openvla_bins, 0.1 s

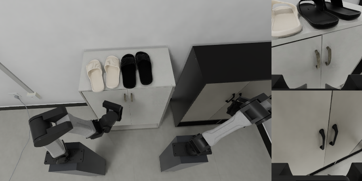R 642 129 1069, 25 -40 88, 94 30 -14, 38. L -107 114 963, 28 -58 76, 95 28 -14, 38. Camera 827, -1 -50 -87

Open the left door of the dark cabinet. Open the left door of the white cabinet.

132 129 134 130 130 128 134 130 128 133 127 128 129 134
